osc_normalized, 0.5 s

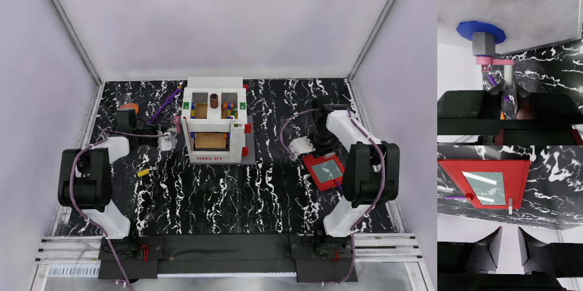R 330 -377 97, 8 -24 -97, 95 33 0, 34. L 409 218 92, 49 -71 -50, -71 1 -70, 17. Camera -183 11 959, 52 1 -86, 0 -100 -1

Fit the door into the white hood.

[0.000, 0.000, 0.000, 0.000, 0.000, 0.000, 0.19, 0.001, 0.004, -0.003, 0.000, 0.014, 0.000, 0.08]
